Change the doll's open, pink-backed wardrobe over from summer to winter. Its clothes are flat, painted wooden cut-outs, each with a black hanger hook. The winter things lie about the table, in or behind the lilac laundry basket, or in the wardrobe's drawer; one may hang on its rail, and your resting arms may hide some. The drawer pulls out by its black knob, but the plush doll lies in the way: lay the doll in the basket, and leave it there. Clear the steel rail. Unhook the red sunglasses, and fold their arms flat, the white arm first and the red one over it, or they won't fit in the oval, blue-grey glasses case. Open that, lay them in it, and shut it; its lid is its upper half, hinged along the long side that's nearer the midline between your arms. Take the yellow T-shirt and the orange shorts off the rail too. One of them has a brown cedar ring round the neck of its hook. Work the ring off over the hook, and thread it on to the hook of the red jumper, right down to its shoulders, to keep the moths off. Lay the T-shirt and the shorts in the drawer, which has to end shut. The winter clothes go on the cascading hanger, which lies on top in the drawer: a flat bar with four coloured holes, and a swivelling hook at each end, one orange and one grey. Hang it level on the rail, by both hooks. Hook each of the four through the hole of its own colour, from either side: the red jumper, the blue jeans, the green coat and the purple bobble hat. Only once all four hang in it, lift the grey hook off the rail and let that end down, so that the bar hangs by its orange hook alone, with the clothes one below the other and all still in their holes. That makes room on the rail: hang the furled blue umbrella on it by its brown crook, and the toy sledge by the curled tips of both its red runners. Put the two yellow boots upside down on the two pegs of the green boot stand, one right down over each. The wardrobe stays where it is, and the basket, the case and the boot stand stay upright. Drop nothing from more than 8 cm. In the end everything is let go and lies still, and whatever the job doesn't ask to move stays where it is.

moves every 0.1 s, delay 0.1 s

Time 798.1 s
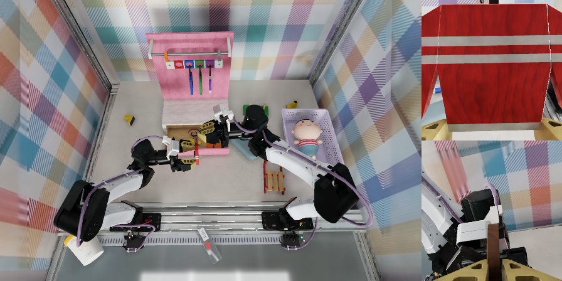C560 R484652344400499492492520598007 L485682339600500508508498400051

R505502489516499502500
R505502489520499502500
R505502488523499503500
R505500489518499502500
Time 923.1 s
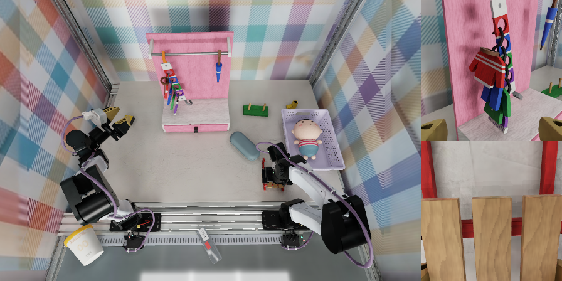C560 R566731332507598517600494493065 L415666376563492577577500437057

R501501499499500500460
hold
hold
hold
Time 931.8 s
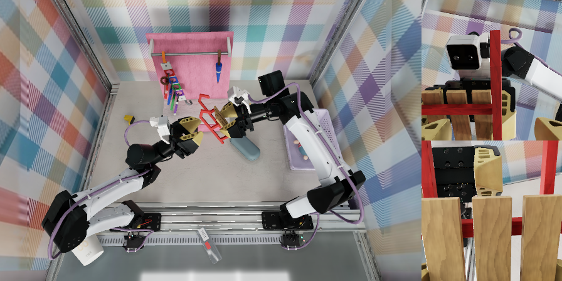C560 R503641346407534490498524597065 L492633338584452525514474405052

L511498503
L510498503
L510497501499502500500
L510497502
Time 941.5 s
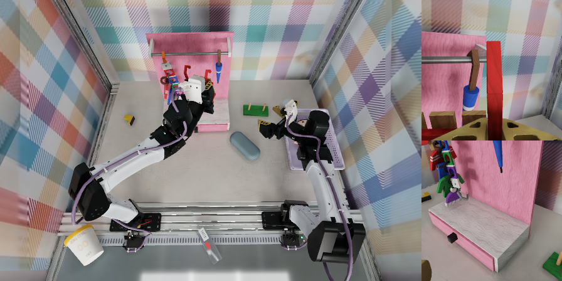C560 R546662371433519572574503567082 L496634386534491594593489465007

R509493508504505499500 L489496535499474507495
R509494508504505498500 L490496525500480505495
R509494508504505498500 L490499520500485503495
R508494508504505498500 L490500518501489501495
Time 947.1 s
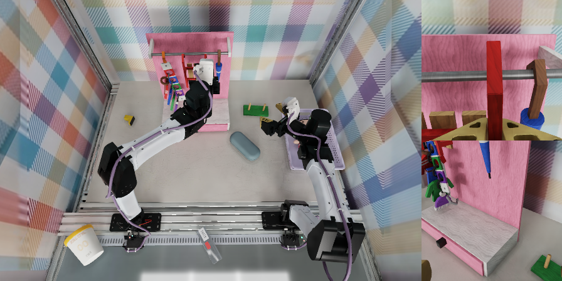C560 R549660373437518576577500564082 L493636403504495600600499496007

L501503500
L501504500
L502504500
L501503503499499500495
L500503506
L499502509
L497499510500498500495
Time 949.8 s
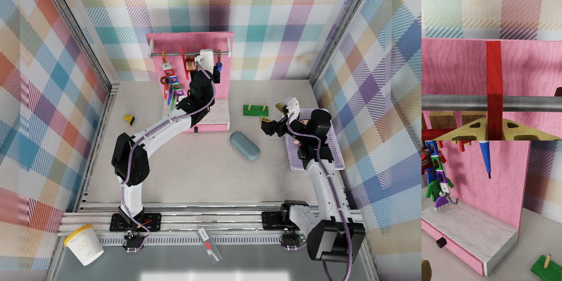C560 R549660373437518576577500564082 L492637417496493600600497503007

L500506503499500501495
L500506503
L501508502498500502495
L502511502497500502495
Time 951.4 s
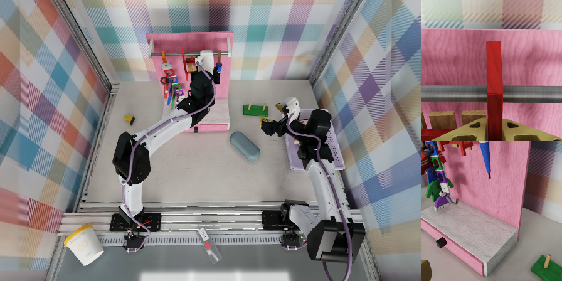C560 R549660373437518576577500564082 L492640418496495600600499504007

L501510500498500502495
L501510500498500502495
L501510500498500502495
L501509500
L501508500
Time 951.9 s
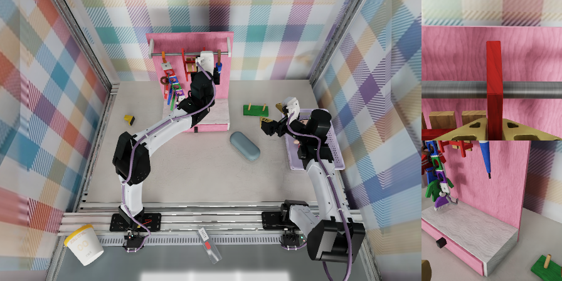C560 R549660373437518576577500564082 L492641418496495600600499504007

L501507500
L501506500
L501506500
L501505500
L501506500
L501505500
L501505500
L501504500
L501504500
L501504500
L501504500
L501504500
L501504500499500501514
L501503500499500501510
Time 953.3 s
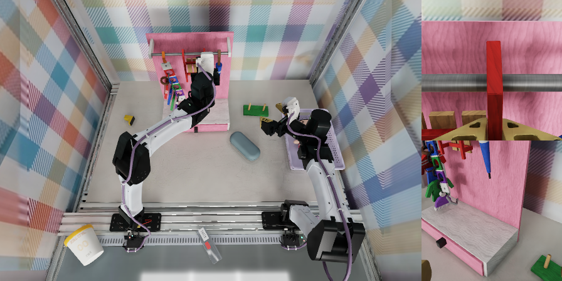C560 R549660373437518576577500564082 L492642418496496600600500504007

L501503500499500501507
L501503500
L501503500
L501503500
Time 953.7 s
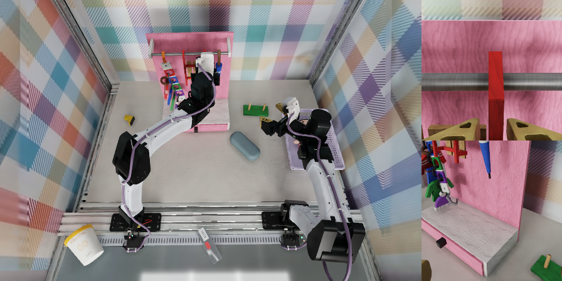C560 R549660373437518576577500564082 L492642418496496600600500504016

L501503500
L501503500
L501503500
L501502500
L501503500
L501503500
L501502500
L501502500
L501502500
L501502500
L501502500
L501502500
L501502500
hold
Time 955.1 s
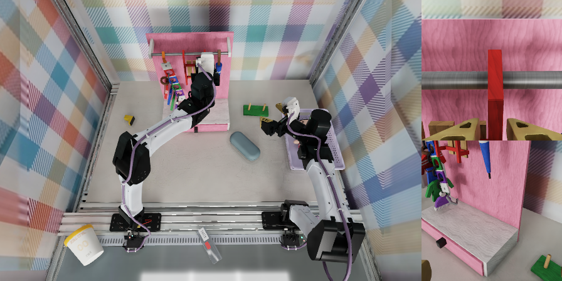C560 R549660373437518576577500564082 L492642418496496600600500504016

hold
hold
hold
hold
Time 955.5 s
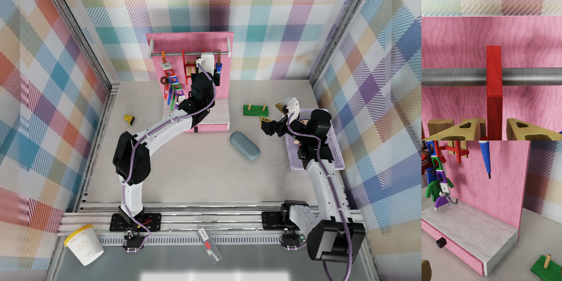C560 R549660373437518576577500564082 L492643418496497600600501504016

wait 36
L500499499
L501499498
L501500488499502500500
L501501477498503501500
L492506467496504502500
L483501457496505500500
L475489456497505498500
L467487465497503495500
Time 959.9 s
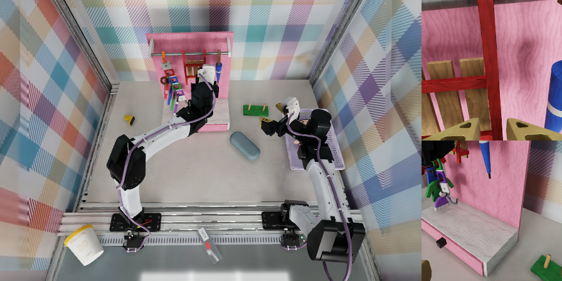C560 R549660373437518576577500564082 L490652410499505600600509501016

L465496474495503495500
L463510480492503496500
L469514487492502497500
L467514487492502496500
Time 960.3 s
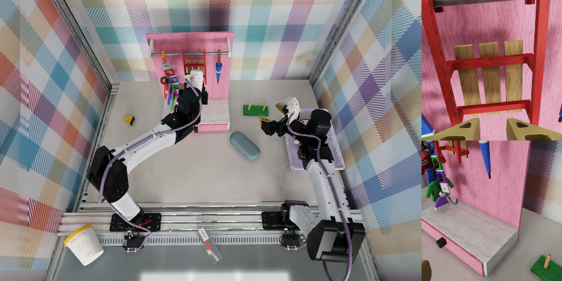C560 R549660373437518576577500564082 L481652403500511599600508499016

L467513485492502496500
L462514482492502496500
L468507484494502495500
L469508485494502495540
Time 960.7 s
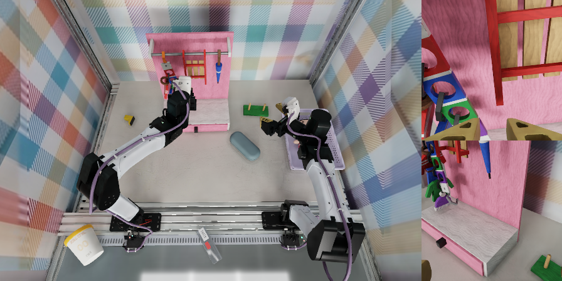C560 R549660373437518576577500564082 L470660400499520598600510499016

L469512485493503495540
L463518484492502496540
L470512486493502496520
L472511487494503496510
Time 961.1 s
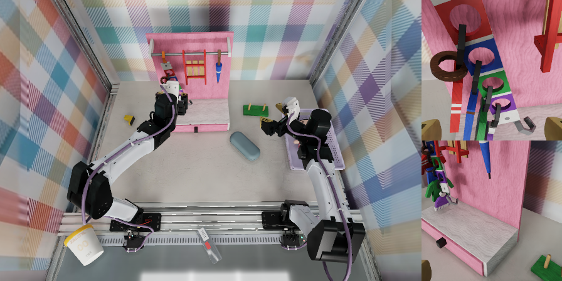C560 R549660373437518576577500564082 L457667397498530595599510499074

L472513488494503496500
L465519487493503496500
L473514488495503497500
L475513490495504497500
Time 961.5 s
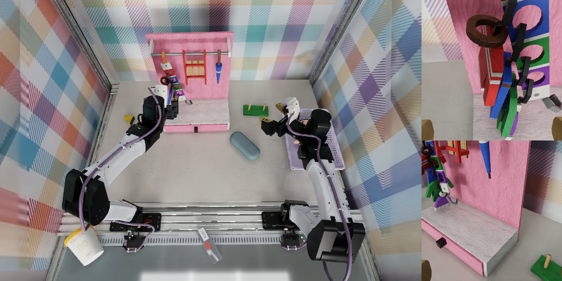C560 R549660373437518576577500564082 L446674396498538593600509499074

L476513491495505497500
L468517491494505498500
L476512491496505499500
L478513492497506499500
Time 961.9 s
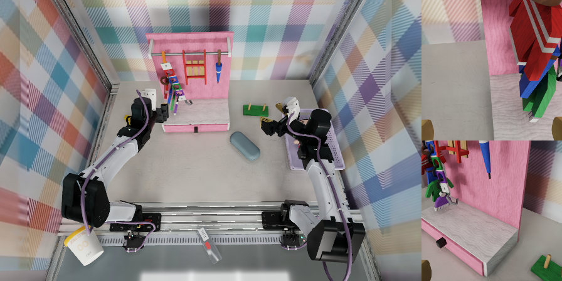C560 R549660373437518576577500564082 L435681395498545589600507498074

L479513494497507499500
L471517495497506499500
L478511496498505499500
L481515499498507499500
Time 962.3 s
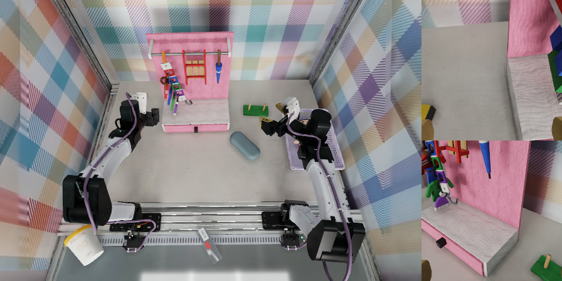C560 R549660373437518576577500564082 L425687395499551586600507497074

L481518502497508499500
L474526504496507500500
L481521503497506500500
L483519504499507500500
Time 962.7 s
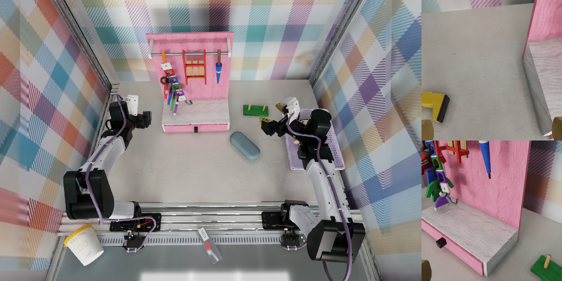C560 R549660373437518576577500564082 L416695395501557582600507494074

L481517505500508499500
L473520507499507499500
L479516506500506500500
L481512508501507500500
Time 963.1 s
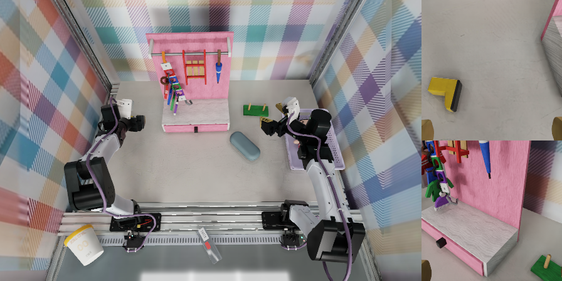C560 R549660373437518576577500564082 L408703396503562579599506492074

L480507511502508500500
L472510513502507500500
L477503513503506501500
L478503514503507501500
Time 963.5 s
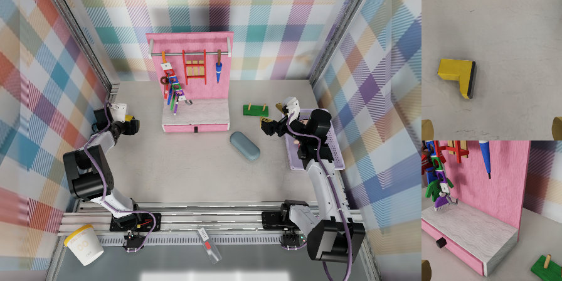C560 R549660373437518576577500564082 L399712396505567574599504489074

L478503515503508501500
L473507515502507501500
L477508511501506500500
L489508512501506500500
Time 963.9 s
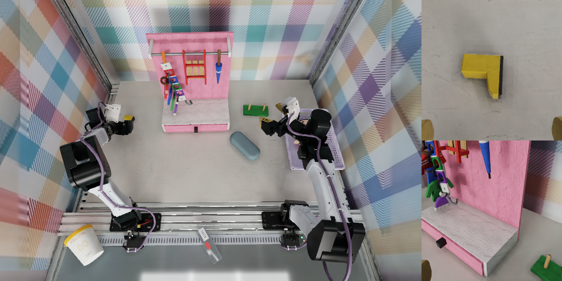C560 R549660373437518576577500564082 L389718400507568573599505486074

L498505514501507499500
L503505515501506498500
L503503514501505498500
L504502511501505498500
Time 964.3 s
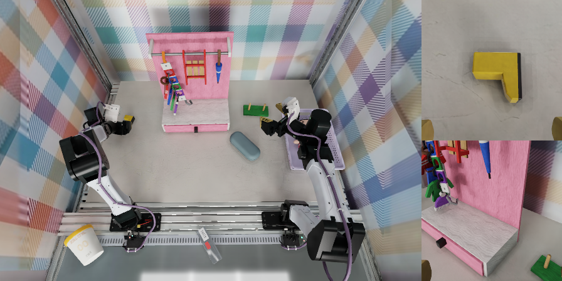C560 R549660373437518576577500564082 L387723403509570571598505483074

L504500510501505498500
L505500510501504498500
L505501509500504497500
L505502508500504497500
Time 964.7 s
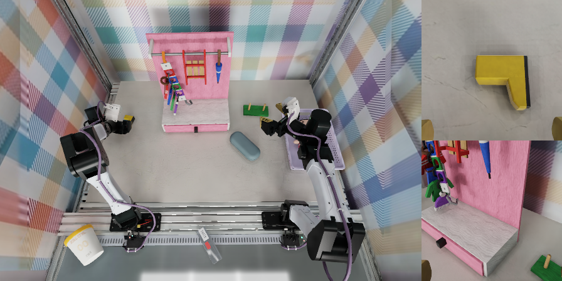C560 R549660373437518576577500564082 L386724405509570571598506481074

L505501507500504497500
L506498505501504497500
L506496503501503497500
L506495503501503497500
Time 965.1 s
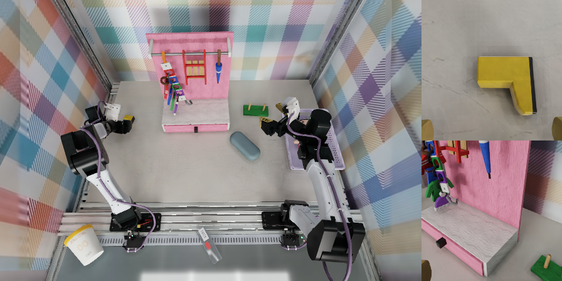C560 R549660373437518576577500564082 L386726406510570570598505480074

L506495503501503498500
L506495503501503498500
L506496503501503498500
L506495503501503498500
L506495503501503497500
L506495503501503497500
L506496503501503497500
L506496503501503498500
L506496502501503498500
L506496502501503497500
L506496502501502497500
L506496502501502497500
L506496502501502497500
L506496502501502497500
L506496503501502497500
L505496502501502498500
L504497502
L503497502
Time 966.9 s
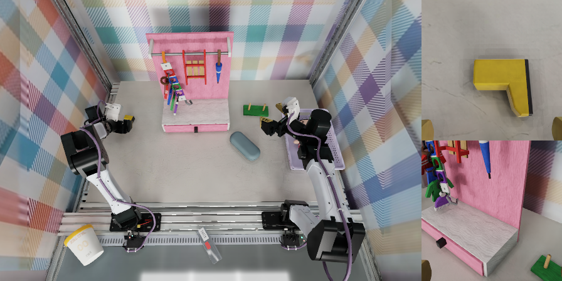C560 R549660373437518576577500564082 L387725406512570570598504479074

L503497502
L503497502
L503497502
L503497502
L503498501
L502498501
L505506508499502499500
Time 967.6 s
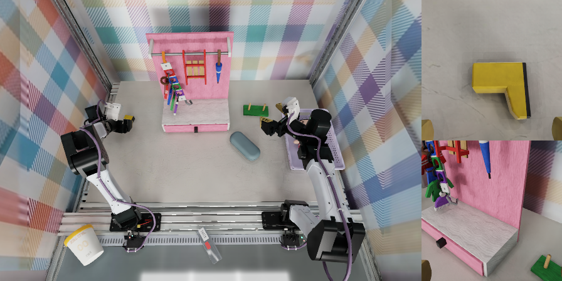C560 R549660373437518576577500564082 L387725407513570571598504478074

L507511515
L508515517499503500500
L508516513
L503512511499501501500
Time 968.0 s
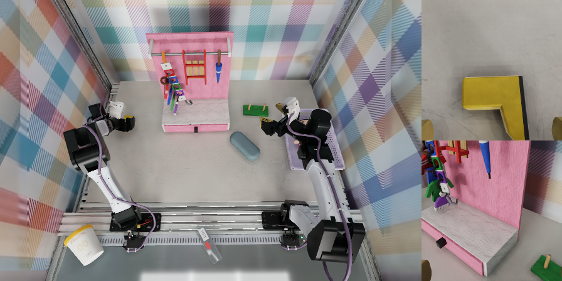C560 R549660373437518576577500564082 L390729411516571569597502475074

L499505509
L498504509
L498505507500500501500
L499507507
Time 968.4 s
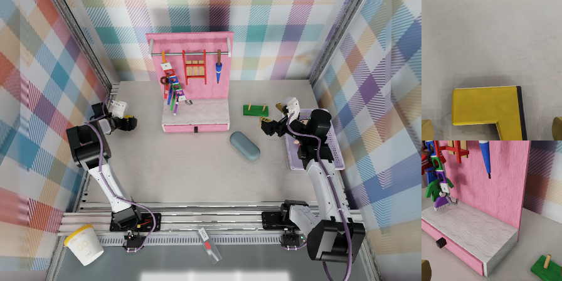C560 R549660373437518576577500564082 L391730413517571569596502474074

L499508508
L500508507
L500508507499500501500
L499506506
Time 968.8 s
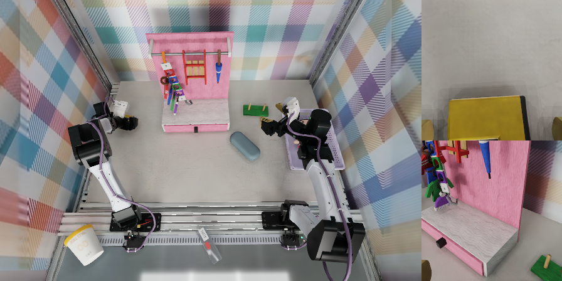C560 R549660373437518576577500564082 L391732415518571568596502473074

L498504504
L497504501
L498504499
L498504500
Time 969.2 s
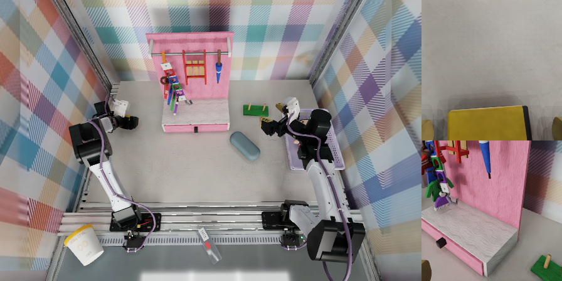C560 R549660373437517576577500564082 L391733417518571568596502472074

L498504499
L497504499
L498504499
L498504499
L498504499
L498504499
L497504499
L497504499
L498504499
L498503500
L498503500
L498503500
L498502500
L498502500
L498502500
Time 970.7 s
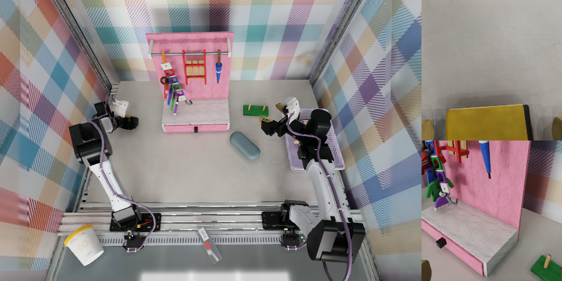C560 R549660373437517576577500564082 L391733416518571568596502473074

L498501500
L498501500
L498501500
L498501500
L498501500
L498501500
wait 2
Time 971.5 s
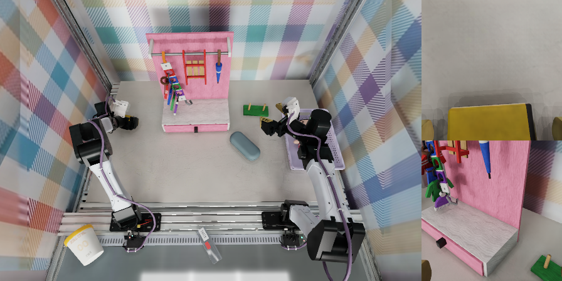C560 R549660373437517576577500564082 L391734416517572568596503473074

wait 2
L500502500
L500504500
L500504500
L500502501
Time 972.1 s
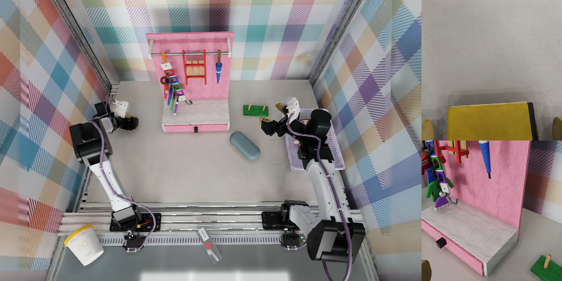C560 R549660373437517576577500564082 L391735416517572567596502473074

L500501501500500500460
L500501501500500500460
L500500501500500500460
L500501500500500500460
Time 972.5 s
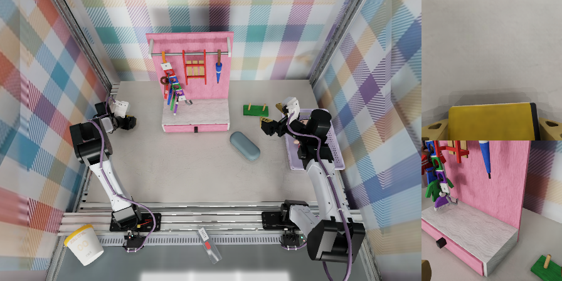C560 R549660373437517576577500564082 L391735417517572567596502473048

L500500500500500500460
L500501500500500500460
hold
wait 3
R491503494507498497484 L500486500
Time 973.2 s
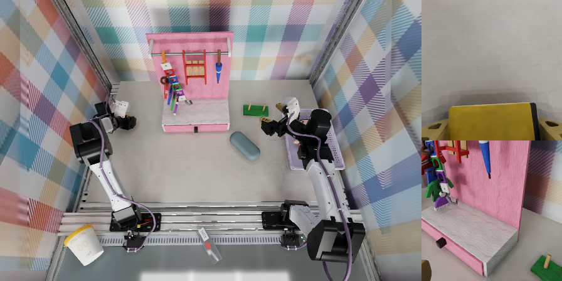C560 R549660373437517576577500564082 L391735417517572567596502473048

R482505488513495493484 L500472500
R478507484517494491491 L504459496500502500490
R479505485519494490500 L509446493501503500490
R483502488519496491500 L512436491502504500490
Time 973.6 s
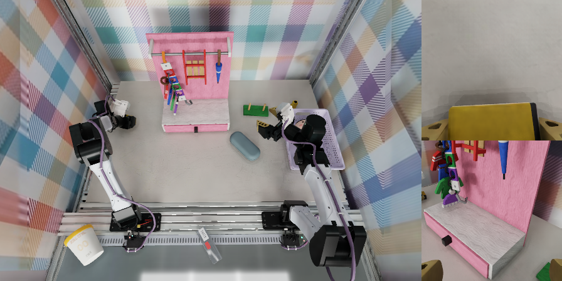C560 R542662368432513572571489569067 L391732415518575564596500473048

R485502490518497491500 L522437487503508500490
R485502490518497491500 L531445481502511500490
R485502490518497491500 L540458473500514499490
R490502493514499493500 L534471475499512498490
